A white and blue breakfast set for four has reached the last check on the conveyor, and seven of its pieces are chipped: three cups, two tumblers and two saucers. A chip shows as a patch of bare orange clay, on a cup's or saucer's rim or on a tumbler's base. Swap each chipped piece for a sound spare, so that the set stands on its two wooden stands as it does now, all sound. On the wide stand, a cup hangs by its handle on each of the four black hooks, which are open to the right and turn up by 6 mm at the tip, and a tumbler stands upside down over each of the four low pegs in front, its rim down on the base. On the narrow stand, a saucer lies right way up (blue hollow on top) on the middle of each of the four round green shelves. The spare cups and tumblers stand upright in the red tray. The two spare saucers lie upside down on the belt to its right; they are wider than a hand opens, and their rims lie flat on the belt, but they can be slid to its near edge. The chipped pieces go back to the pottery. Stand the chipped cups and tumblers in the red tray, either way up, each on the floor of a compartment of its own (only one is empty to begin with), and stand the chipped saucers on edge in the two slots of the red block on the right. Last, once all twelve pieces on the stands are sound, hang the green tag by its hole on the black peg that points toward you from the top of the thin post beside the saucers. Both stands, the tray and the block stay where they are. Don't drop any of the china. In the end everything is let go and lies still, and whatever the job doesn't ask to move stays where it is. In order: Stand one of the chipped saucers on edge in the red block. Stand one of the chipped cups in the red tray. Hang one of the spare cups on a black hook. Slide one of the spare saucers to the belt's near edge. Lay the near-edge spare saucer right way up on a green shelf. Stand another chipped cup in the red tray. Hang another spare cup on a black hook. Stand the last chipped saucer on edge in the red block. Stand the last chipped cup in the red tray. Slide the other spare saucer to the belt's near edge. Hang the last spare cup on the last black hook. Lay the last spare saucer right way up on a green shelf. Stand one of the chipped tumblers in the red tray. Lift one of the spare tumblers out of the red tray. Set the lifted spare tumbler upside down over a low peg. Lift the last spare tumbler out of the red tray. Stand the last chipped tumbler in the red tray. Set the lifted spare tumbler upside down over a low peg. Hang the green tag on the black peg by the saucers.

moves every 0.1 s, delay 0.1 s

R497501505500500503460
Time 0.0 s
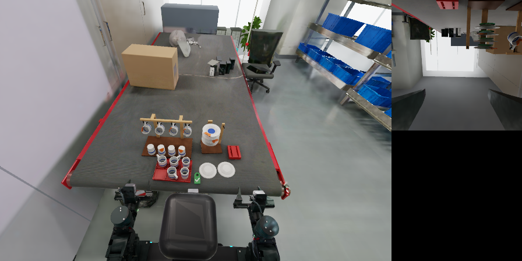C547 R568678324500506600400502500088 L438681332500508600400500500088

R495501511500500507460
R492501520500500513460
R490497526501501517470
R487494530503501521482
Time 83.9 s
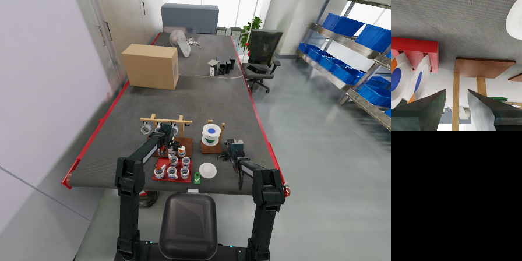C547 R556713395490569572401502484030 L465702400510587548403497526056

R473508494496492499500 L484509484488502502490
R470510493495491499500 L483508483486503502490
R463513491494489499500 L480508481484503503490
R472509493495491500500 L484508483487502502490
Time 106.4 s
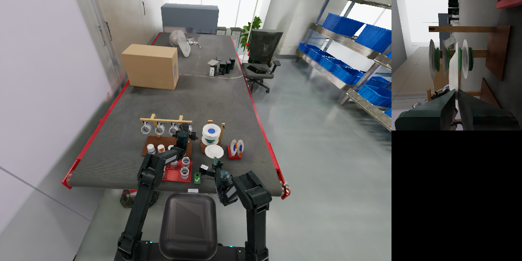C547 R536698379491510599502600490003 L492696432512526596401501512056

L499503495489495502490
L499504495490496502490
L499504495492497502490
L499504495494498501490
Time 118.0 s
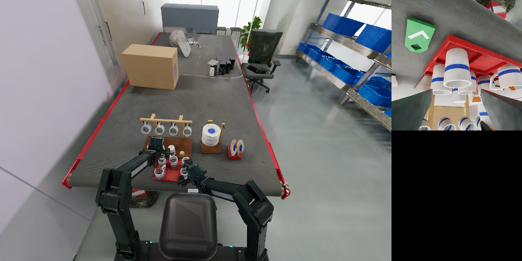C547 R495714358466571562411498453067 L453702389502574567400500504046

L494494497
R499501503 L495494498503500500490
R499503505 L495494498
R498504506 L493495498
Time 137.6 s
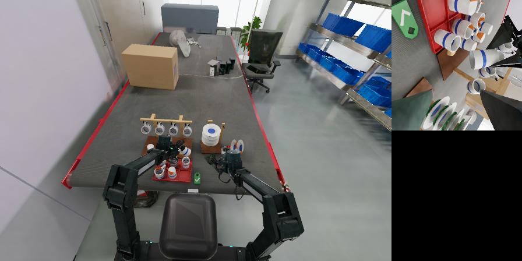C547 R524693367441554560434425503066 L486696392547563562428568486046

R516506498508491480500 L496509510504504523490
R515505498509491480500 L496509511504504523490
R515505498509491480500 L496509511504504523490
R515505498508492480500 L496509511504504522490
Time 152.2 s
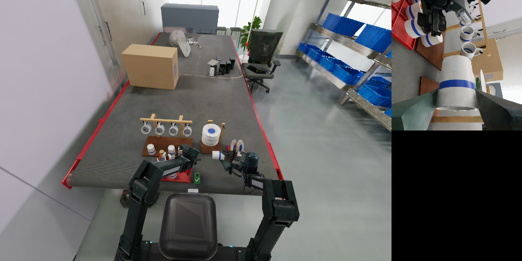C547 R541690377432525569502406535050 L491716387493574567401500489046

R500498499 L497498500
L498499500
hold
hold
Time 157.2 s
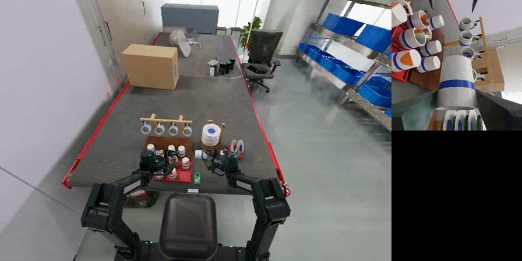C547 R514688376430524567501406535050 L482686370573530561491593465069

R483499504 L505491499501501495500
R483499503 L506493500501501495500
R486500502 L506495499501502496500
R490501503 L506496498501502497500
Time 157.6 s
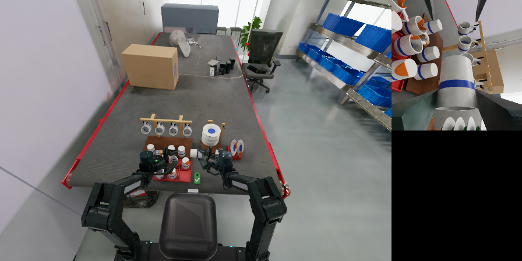C547 R507687377430524568501406534050 L483685371574526562496594465069

R494502503 L505496498501502497500
R494502502 L507497500
R493501502 L508497501
R492501502 L509497502
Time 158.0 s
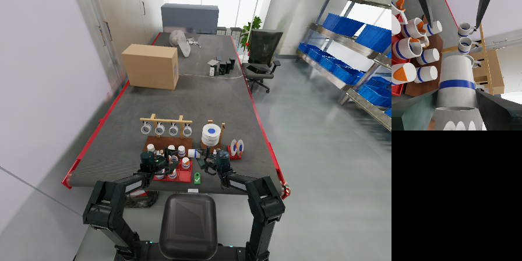C547 R505687377431524568501406534050 L484685371575525561498593464069

R492501503499500500490 L508496504
R494502502 L507496503
R498501502 L504496502
R499501501 L502495501
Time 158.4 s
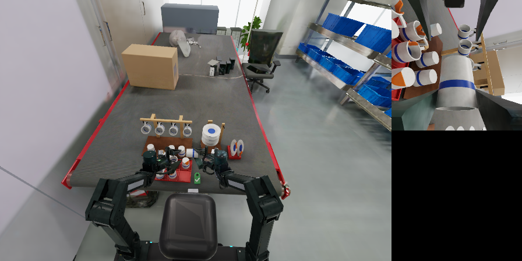C547 R503687377430524567501406535050 L486685372575525561498593465069

R499501502 L502495500
R499501502 L502496500
R499501502 L502496500
R500502501 L501496500
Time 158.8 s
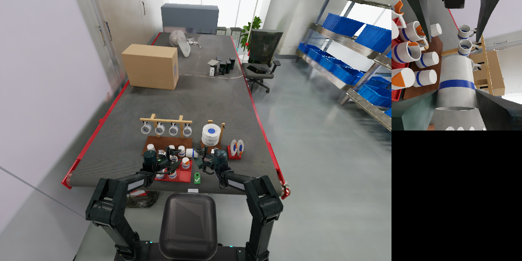C547 R502687377430524567501406535050 L486685372575525561498594465069

L501497499
L501498499
L501498499
hold
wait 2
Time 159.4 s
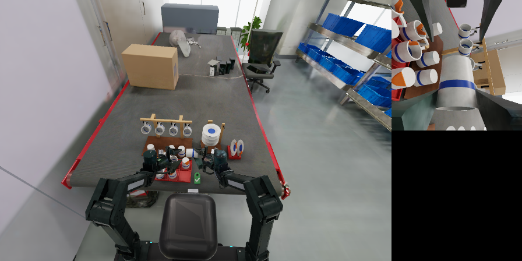C547 R503687378431525568501406535050 L487684372575524561498594466069

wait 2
L505502503
L511503507
L514505511
L513506511
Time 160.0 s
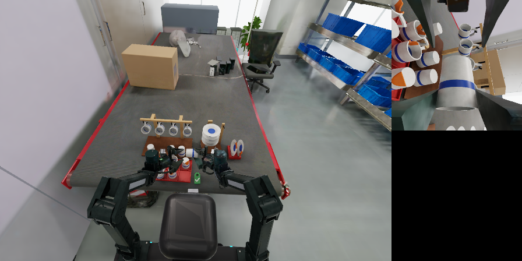C547 R503687378431525568501406535050 L491684373577523560498594466069

L507505508499498500500
L506505507
L507505508
L508505507
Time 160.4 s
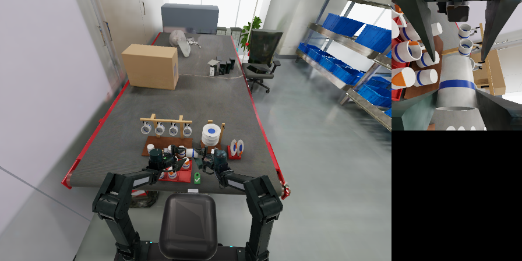C547 R503687378431525568501406535050 L494685375576523560498594466069

L505505506
L504505506
L504505506
L505505506
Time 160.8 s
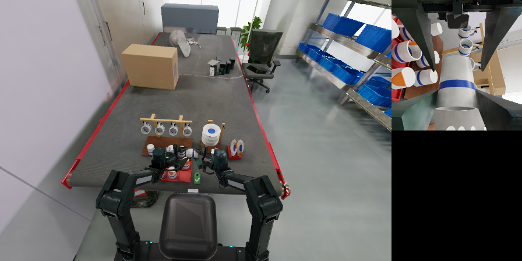C547 R503687378431525568501406535050 L497686377576523560498594466069

L504505506499498501500
L502504504
L500504503
L499505502
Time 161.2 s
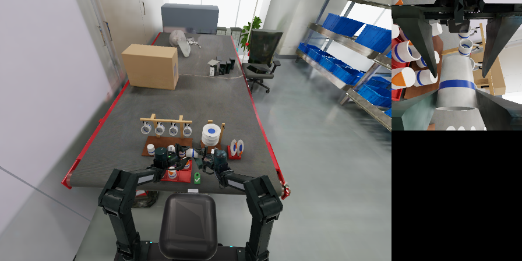C547 R503687378431525568501406535050 L498686378576523561498594466069

L499505501
L499505501499499500460
L499505501499499500460
L499504501499499500472
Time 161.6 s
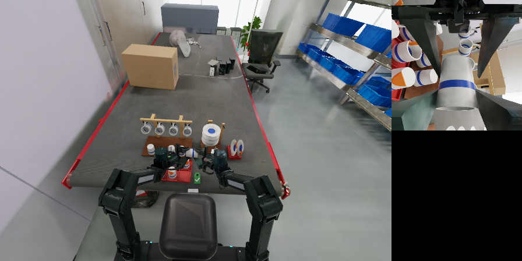C547 R503687378431524568501406535050 L498686378575524561498594466047

L499501501500499501482
L499501501500499501482
L499502501500499501482
L499501501
L499501501
L499501501
L499501501
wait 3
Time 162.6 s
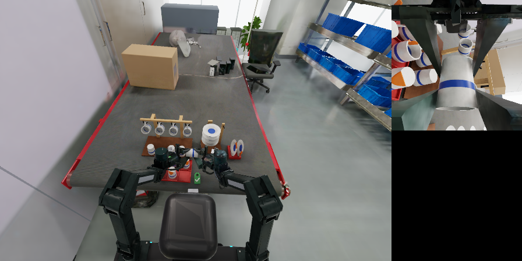C547 R503687378431525568501406535050 L498687378575524561498594465047

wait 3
R500499500501500500521
R500499500501500500521
R500499500501500500515
L504497496500503497490
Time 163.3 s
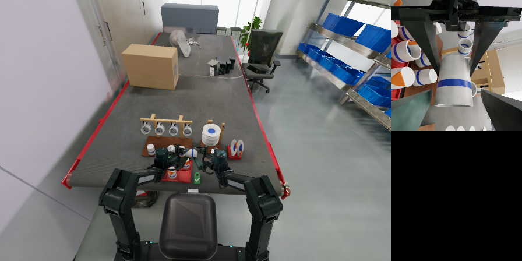C547 R503687378431524568501406535070 L497688379572526564497594465047

L504496497500503497490
L503497498500502498490
L502498499
R507498493 L491498500
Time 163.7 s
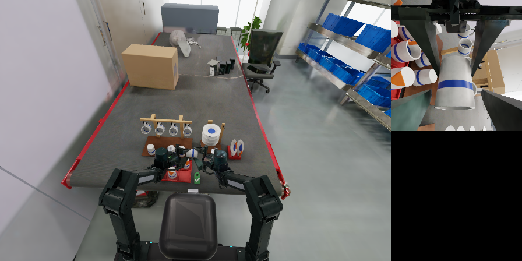C547 R503687378431524568501406535070 L498687379574525562498594466047

R514496486 L482498501
R518494484500499499484 L476499502501500502490
R519495484500498498484 L477500502502501505490
R512503489498496494491 L480503504503503511490
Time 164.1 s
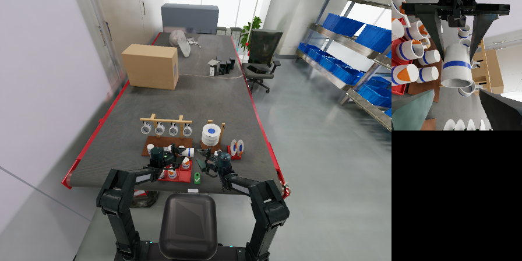C547 R508685372430524568500406534055 L490687380574525562497594466047

R505510494496493490500 L483504507504504516490
R501517496495490485500 L483506509505504520490
R501519496495489482500 L482509509504504522490
R501522495495488481500 L480511510504504523490
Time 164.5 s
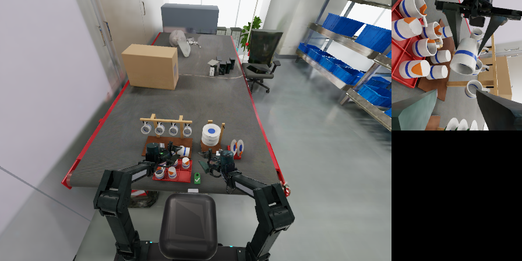C547 R509689370429538559482409537054 L484689384570537561476593471047

R501525494494488480500 L479512510504504523490
R502524494494488480500 L478514509504504523490
R503523494494488480500 L478513509504504523490
R503523494494488480500 L478512510504504523490
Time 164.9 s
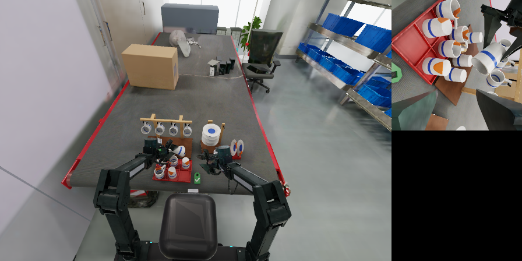C547 R509695369431556546458417538054 L477692387562550560453586477047

R503523494494488480500 L479512511504504523490
R503523494494488479500 L478512511504503524490
R504523493495488479500 L478511510504503524490
R505522493495488479500 L477510510504504523490
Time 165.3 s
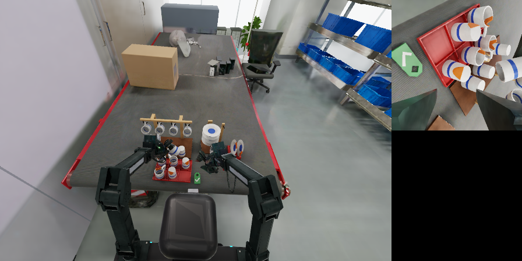C547 R509702368441574532435433534054 L470695392550562561431571485047

R505522493494488480500 L477511511503504523490
R506522494494489480500 L477511511503504523490
R506522493494489479500 L478510511504504523490
R506521493494488479500 L478510510504504523490
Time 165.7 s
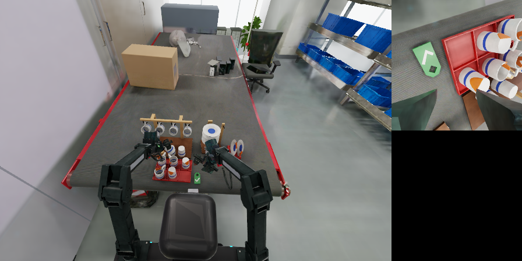C547 R510710366458589518414455525054 L461699397533570563412547493047

R507520493494488479500 L477509511504503523490
R507521492494489479500 L477509511504503523490
R508520492494489479500 L477508512504504523490
R507519493494489480500 L479507512504504521490
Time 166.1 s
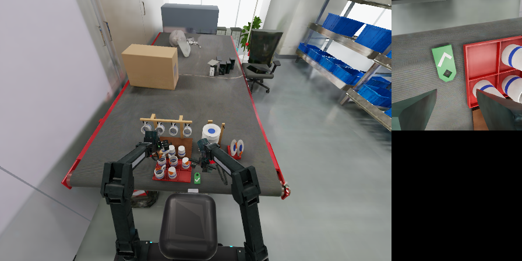C547 R511717365479597508403478512054 L453702401516574566402522500047

R508517493494490481500 L480505511504503519490
R507519494495492484500 L485508515503502515490
R507519494496494487500 L488512519502501512490
R506513496497497491500 L493509512501501507490
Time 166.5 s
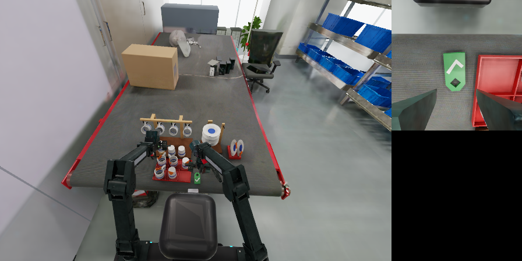C547 R511724364496600501400496501054 L448706407505573568400503504047

R505510497498499495500 L496509509500500503490
R504509498499501497500 L498509510
R503510499499501497500 L499512510
R504510498498501497500 L499511507
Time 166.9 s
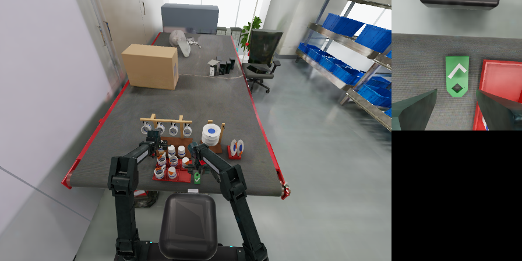C547 R511726364498600501400498499054 L448709410504573568400501505047

R504508498498501497500 L499506506
R503504499 L499505504
R503502499 L499506502
R504502498 L498508501
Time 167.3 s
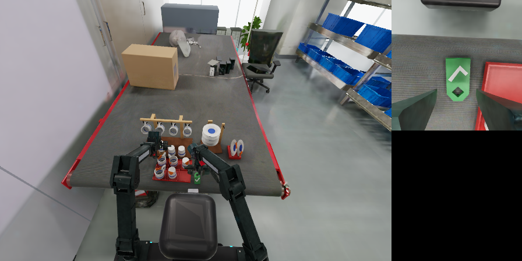C547 R511728363499600500400499499054 L448712411504573568400501505046

R504502498 L498510500
R504502498 L498509500
R503502498 L499505500
R502501498 L499503500
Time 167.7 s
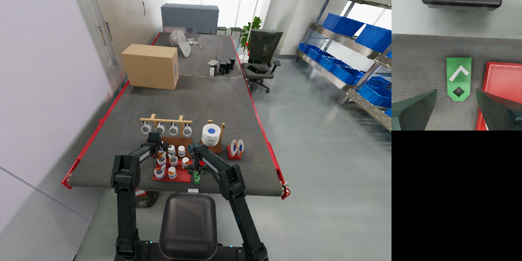C547 R512729363500600499400500499054 L448714412504573568400501505046

L499502499
L499502499
L499502499
L498502500
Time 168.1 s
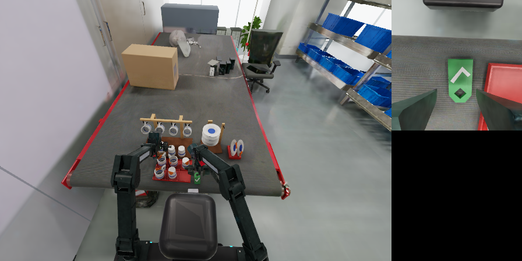C547 R512729363501600499400501500054 L447714411504573568400501505046

L499501500
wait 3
R499505500
R498510500
R498515500
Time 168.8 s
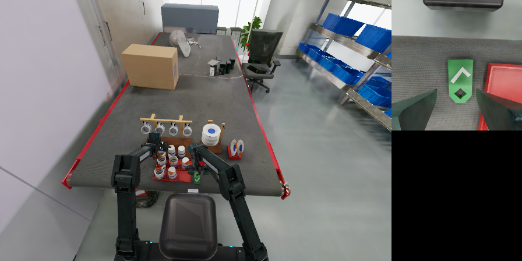C547 R512730363501600499400501500054 L447715411503573568400501504046

R498517500
R498516501
R498514501
R498509500
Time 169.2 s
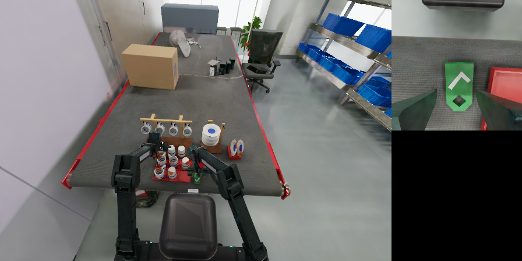C547 R511735363501600499400501500054 L447715411503573568400501504046

R499505500
R500503500
R500503500
R500502500500499500472
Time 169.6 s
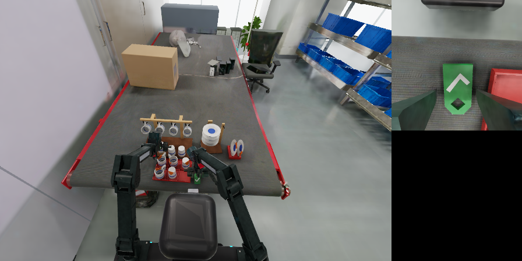C547 R511736363501600499400501500054 L447715411503573568400501504046

R500502500500500500472
R500502500500500500484
R500502500500500500490
R500501500500499500490
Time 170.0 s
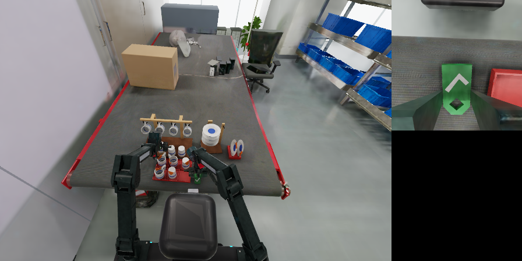C547 R511736363501600499400501500037 L447715411503573568400501504046

R500501500500500500490
R501493500
R501485501
R507473500501499500490
R511462501
R515463506506499502490
R518471509508498502490
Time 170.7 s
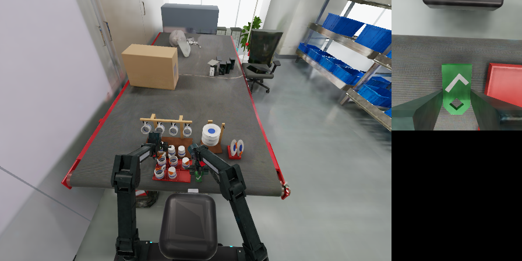C547 R514726363500600501400500499037 L447715411503573568400501504046

R518478516514496504490
R518479521518495505490
R517478525521494506490
R516477527522494507490
